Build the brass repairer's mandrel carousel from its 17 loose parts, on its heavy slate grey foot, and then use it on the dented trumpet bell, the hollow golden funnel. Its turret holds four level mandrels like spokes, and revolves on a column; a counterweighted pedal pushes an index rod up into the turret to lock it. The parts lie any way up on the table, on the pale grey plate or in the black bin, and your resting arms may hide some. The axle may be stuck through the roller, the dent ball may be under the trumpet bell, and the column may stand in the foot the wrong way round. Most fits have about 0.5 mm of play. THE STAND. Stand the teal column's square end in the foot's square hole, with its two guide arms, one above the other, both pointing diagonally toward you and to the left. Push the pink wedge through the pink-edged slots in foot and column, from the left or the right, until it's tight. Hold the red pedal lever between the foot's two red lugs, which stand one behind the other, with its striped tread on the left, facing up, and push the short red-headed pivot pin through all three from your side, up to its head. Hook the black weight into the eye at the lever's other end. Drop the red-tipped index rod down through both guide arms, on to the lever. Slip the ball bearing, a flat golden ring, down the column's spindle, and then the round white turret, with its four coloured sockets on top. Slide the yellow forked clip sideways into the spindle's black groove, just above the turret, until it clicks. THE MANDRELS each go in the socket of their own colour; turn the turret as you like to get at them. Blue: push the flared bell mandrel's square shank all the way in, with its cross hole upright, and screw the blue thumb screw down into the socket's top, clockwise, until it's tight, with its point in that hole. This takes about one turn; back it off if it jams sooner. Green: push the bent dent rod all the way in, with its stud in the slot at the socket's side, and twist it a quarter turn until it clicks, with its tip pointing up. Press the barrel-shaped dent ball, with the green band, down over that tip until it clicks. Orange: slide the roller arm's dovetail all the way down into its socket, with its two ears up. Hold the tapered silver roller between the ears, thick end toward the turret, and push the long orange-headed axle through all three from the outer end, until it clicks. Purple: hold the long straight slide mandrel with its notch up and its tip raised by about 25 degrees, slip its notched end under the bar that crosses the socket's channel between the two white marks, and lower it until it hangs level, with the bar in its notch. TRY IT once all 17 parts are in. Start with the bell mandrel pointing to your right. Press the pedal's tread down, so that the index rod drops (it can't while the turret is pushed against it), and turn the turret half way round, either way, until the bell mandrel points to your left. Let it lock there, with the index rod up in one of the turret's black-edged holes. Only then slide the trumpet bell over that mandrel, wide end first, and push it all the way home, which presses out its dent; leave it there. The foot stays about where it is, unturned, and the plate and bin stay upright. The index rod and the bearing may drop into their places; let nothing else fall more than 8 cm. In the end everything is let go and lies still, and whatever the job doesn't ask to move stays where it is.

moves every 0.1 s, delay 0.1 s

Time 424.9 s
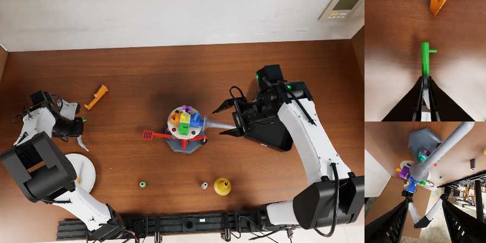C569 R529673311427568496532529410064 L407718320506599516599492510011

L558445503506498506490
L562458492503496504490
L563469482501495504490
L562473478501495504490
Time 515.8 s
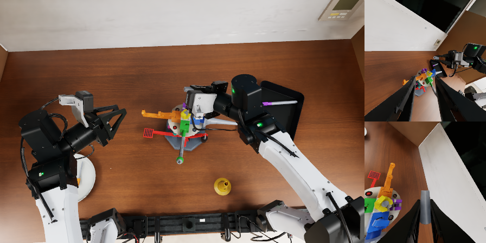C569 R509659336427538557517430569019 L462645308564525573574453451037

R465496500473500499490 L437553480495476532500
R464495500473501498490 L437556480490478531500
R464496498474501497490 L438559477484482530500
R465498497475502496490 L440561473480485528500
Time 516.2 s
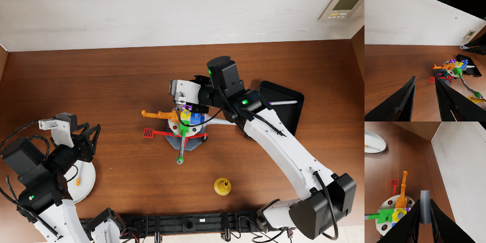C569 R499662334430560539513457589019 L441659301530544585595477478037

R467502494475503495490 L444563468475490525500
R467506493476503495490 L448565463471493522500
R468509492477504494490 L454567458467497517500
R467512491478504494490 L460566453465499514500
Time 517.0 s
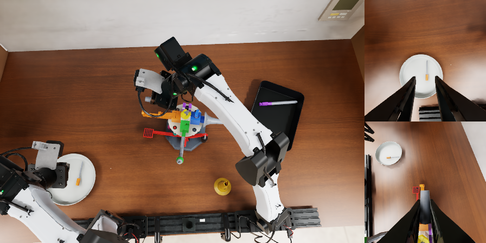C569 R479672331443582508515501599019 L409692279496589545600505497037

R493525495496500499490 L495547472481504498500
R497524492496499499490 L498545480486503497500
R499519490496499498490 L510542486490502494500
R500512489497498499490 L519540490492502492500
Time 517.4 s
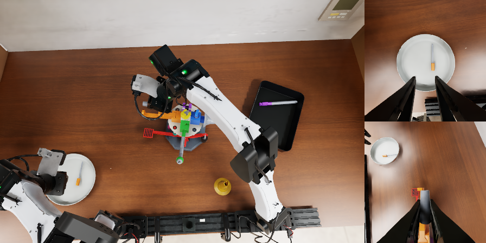C569 R477682331445584505517505598019 L404705272497596528600505493037

R499504491 L520528492495502493500
R498500492 L516518494497501494500
R497495493 L513510496498501496500
R497494493 L513509496498501496500
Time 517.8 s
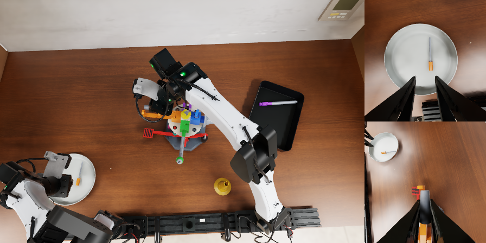C569 R477685331447585503517507598019 L406711271500597524600502492037

R497494493 L513509496498501496500
R497494493 L513509496498501496500
R497494494 L511507497499500497500
R498494495 L507504498
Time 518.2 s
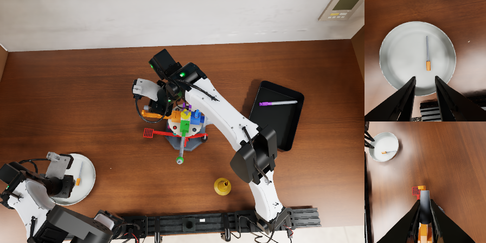C569 R477685330447585503517507598019 L408712270502597523600500491037

R499494497 L504502500
R499495498 L501500501
R499498499
hold
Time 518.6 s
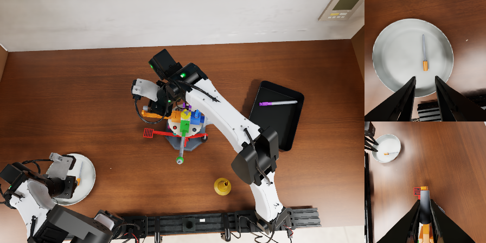C569 R477683329446584503516507598019 L409713270504597522600498491037

hold
hold
L500509502
L500517503501498500500
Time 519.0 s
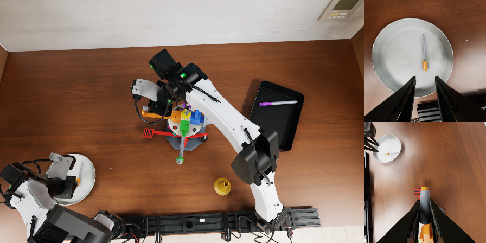C569 R477683329445584502516507598019 L409714270503597523600499491037

L503520502
L505520501500497497500
L504518502500497497500
L504515502500498497500
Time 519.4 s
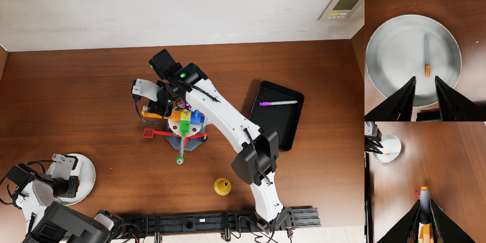C569 R477683329445584502515507599019 L409719271501597524600501494037

L504513501500498497500
L504509501500499497500
L503509501500499497500
L502509502
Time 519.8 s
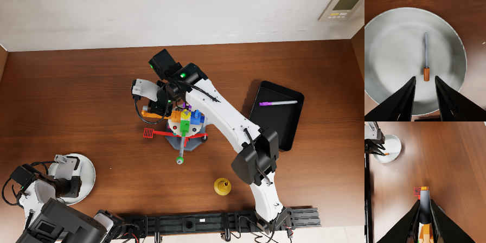C569 R477683329445584502515507599019 L409722271501597524600500496037

L503511502
L504510501
L504507501
L503505501
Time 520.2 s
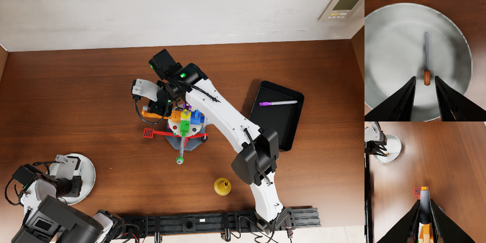C569 R477683329445584502515507599019 L409724272501597525600500496037

L502504501
L502503501
L503503500
L503503500
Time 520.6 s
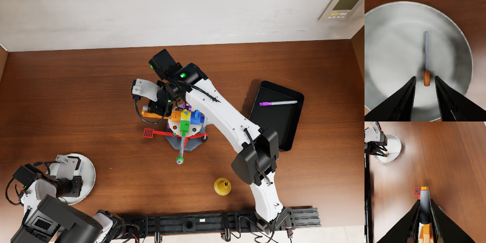C569 R477683329445584502515507599019 L409725272501597524600500496037

L502502500
L501502501
L500501500
L500500500500499500463
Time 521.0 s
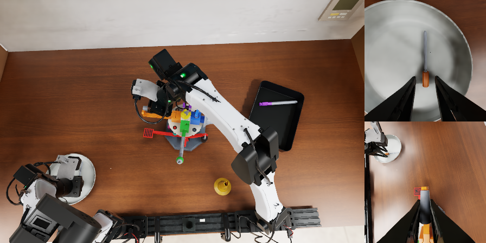C569 R477683329445584502515507599019 L409725272502597524600499496037

L500500500500499500463
L501501499500499499487
L502501499500500499491
L502501499500500499491
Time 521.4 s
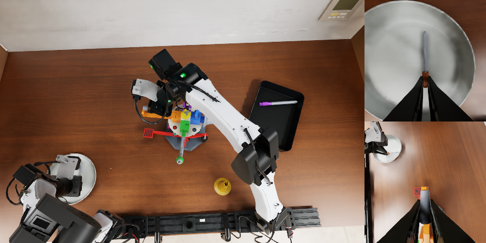C569 R477683329445584502515507599019 L409725272502597525600499497010

L502501499500500499491
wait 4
L506485498500502498491
L510470497499504496491
L501452516507512506491
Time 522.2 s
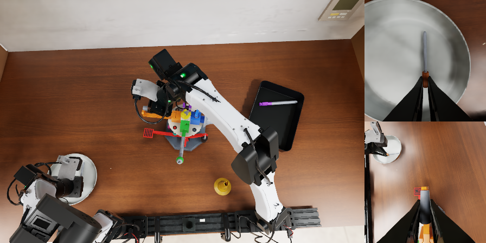C569 R477683329445584502515507599019 L414725270509597522600492496010

L481437541519520520491
L484439555525528525491
L495448556524534523491
L504457555523536521491
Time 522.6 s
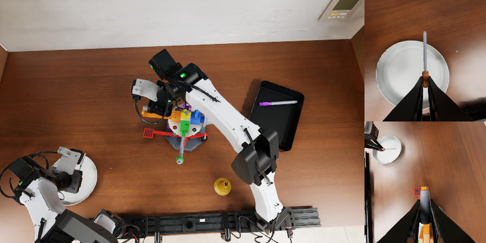C569 R477683329445584502515507599019 L414712278504594534597504477010

L505458557524537522491
L508457556524537522491
L511456556524537522491
L514456555525537523491
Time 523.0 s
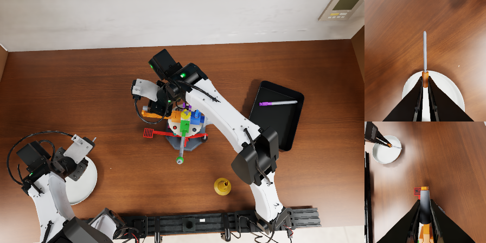C569 R477683329445584502515507599019 L417706294505585552580528446010

L516456554526537523491
L520457552526536522491
L522459551525535522491
L525461550525534522491
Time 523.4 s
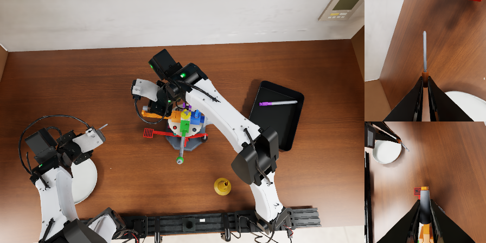C569 R477683329445584502515507599019 L422698309513572568548556432010

L527462549525533523491
L531467544523530520491
L533472541520526518491
L533479530515519513491
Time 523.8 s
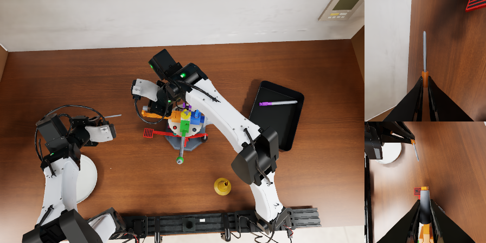C569 R477683329445584502515507599019 L432693324525559576513576437010

L530482522511513510491
L523483514508508507491
L517486508506503505491
L511487506505501504491
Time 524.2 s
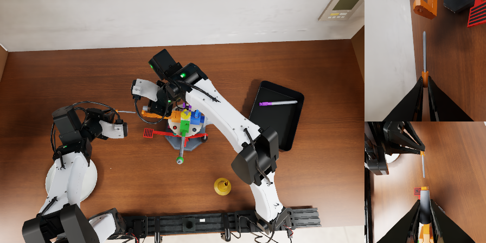C569 R477683329445584502515507599019 L442692329535555576497582442010

L508489503504499503491
L503488502504498503491
L500487503504498503491
L497485504505497503491
